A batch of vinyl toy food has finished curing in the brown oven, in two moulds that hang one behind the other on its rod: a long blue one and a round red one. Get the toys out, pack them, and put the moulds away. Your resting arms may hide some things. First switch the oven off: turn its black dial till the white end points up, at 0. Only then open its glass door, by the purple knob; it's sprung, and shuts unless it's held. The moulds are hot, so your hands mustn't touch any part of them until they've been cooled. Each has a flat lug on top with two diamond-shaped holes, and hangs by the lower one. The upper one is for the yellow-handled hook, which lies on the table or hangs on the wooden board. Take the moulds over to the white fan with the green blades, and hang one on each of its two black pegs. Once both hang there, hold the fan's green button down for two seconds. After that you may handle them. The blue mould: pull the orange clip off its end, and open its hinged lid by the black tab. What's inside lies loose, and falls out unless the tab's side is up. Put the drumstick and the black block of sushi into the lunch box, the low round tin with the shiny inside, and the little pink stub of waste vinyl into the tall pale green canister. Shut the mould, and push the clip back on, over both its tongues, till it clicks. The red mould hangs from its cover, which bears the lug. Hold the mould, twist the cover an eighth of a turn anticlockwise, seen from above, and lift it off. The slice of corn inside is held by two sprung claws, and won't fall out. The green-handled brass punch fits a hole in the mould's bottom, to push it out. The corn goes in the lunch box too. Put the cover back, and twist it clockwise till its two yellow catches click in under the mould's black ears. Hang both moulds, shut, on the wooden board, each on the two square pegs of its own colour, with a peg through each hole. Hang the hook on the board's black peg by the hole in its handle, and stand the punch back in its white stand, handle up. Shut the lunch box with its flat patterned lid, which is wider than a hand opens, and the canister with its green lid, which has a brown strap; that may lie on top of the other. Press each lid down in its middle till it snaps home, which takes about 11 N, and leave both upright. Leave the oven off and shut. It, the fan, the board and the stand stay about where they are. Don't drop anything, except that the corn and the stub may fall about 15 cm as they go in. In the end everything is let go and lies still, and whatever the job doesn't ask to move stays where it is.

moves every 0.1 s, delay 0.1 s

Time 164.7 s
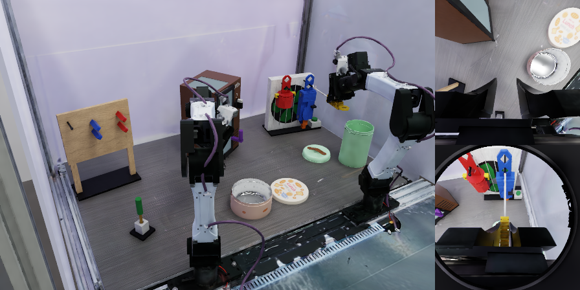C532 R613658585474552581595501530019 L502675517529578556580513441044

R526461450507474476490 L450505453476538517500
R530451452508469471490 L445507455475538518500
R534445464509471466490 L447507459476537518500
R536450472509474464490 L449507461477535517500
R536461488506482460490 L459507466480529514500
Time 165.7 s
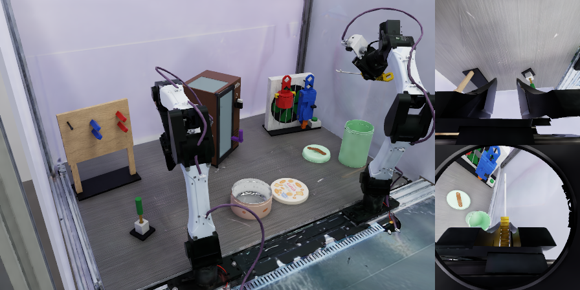C532 R638629575488558581555436554019 L468677502515598509527504404044

R511486565507504457490 L498500491496502499500
R507500564505501459490 L499499491496501499500
R503512555504497461490 L500499491496501499500
R498517549504494464490 L500499491496501499500
R494531539502490466490 L500499491496501499500
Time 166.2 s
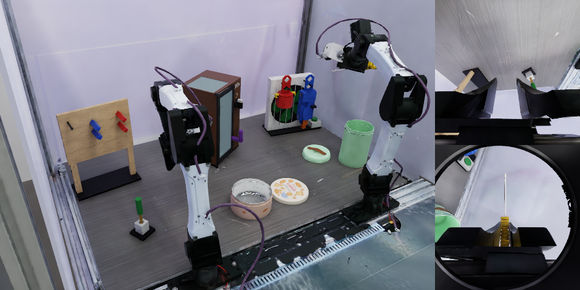C532 R637632598511557581519419555019 L467677502515598508527504404044

R491538533500487469490 L500500493497501499500
R488549524499483471490 L500500495
R484554518498480474490 L500500498
R484557513498480476490
R484555511498480478490
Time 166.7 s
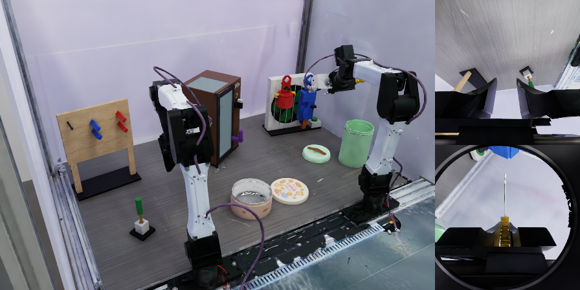C532 R633656606514561578482424562019 L467677500516599505526501403044

R486546514499484482490
R489539515499488485490
R492520521502493490490
R494504525504497494490
R495500524505499497490
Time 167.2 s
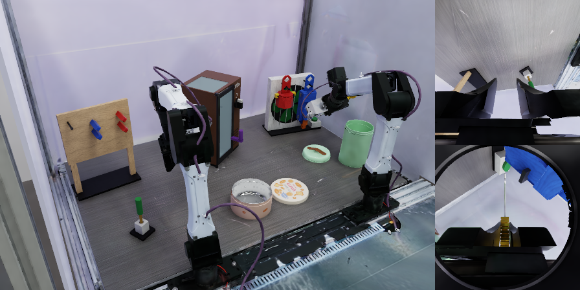C532 R630675609512564576460433563019 L467677500516599505526500403044

R496499524504501498490
R497496519504501498490
R498496515503501498490
R499492509503501498490
R499489507504501498490
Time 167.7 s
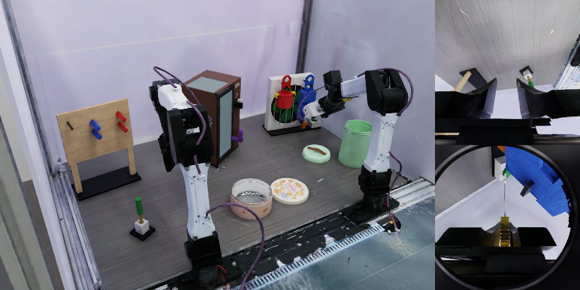C532 R629681615512566574459435564019 L467677500516599505526501403044

R499487506504501498490
R499487506504500498490
R500487506504500498490
R500488505504501498490
R500489505504501498490
R500492503503501498490
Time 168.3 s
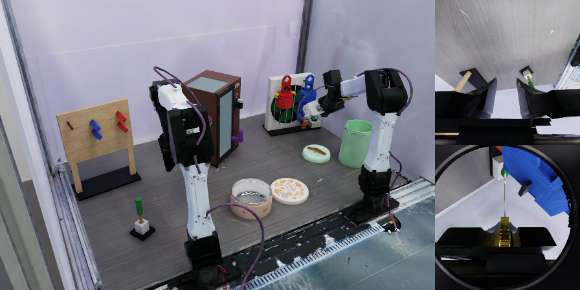C532 R629679616512564575459434563019 L467677500516599505526501403044

R500496502
hold
hold
hold
hold
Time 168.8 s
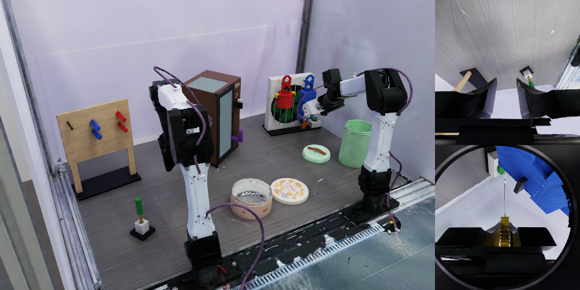C532 R629678617514562577459433562019 L467677500516599505526501403044

hold
R499502501
R499502503
R498506505498499500490
R498509506497499500490
R499517501494499500490
R500525495491499499490
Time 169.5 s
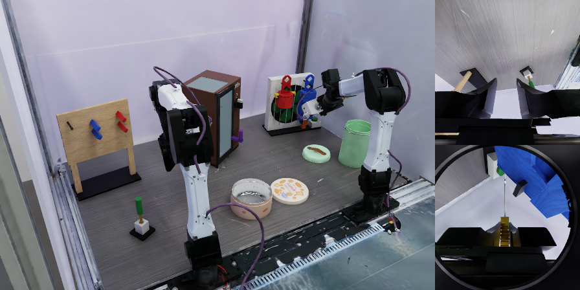C532 R629679618514563576458434562019 L467677500516599505526501403044

R501535485487499499490
R502543477483498498490
R502547474481498498490
R502554470478498497490
R502558468476497497490
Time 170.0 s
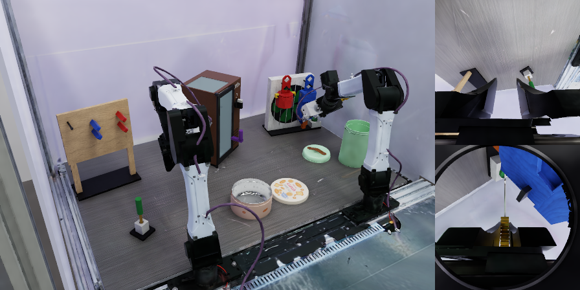C532 R628681619514565575458435564019 L467677500516599505526501403044

R502560466475497497490
R502559467475497497490
R502560467475497497490
R501553472478497497490
R500546477480497498490
R500547477480497498490
R500547477480497498490
R501547476480497498490
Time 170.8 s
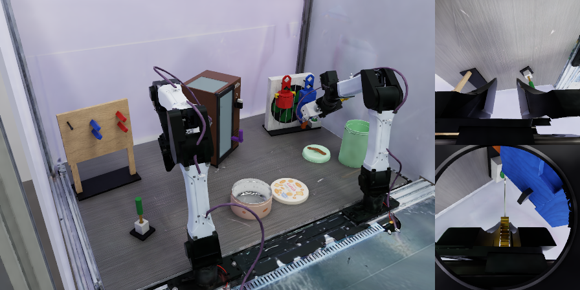C532 R628682619514565575458436564019 L467677500516599505526501403044

R501547475480497498490
R501547475480497498490
R502546475481498497490
R502546475481498497490
R502546475481498497490
R502546475481498497490
R502546475481498498490
R502546475481498498490
R502546475481498497490
R502546475481498497490
R502546475481498497490
R502546475481498498490
R502546475481498498490
R502546475481498497490
R502546475481498497490
R502546475481498497490
R502546475481498497490
R502546475481498498490
R502546475481498497490
R502546475481498497490
R502546475481498497490
R502546475481498497490
R502546475481498498490
R502546475481498497490
R502546475481498497490
R502546475481498497490
R502546475481498498490
R502546475481498497490
R503531481486499498490
R505515487492501498490
R505502493497502499490
R504489498502502500490
R505488495
R506487493503502500490
R507486483500501500490
R508483474499500500490
R510479462497501500490
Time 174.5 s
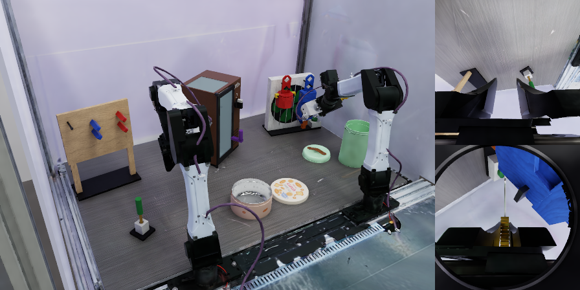C532 R628680619515564575458435564019 L467677500516599505526501403044

R511473455
R512469450498504500490
R513471447497506500490
R508471441495509501490
R502471434493511502490
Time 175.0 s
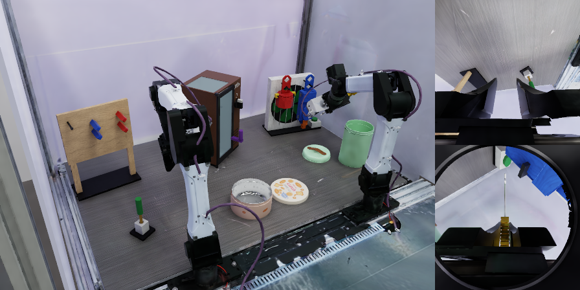C532 R631671608515565574458436564019 L467677500516599505526501403044

R495476423490513502490
R491478416489514502490
R498483435492513501490
R508488457495512501490
R516495476497511500490
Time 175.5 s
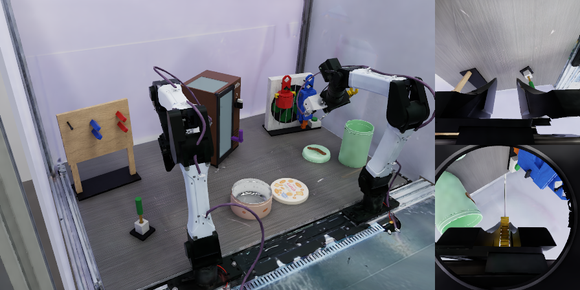C532 R623662584518572566463442573019 L467677500516599505526501403044

R516496486499509499490
R513494491501507500490
R511492493502505500490
R509492495502504500490
R506492496502503500490
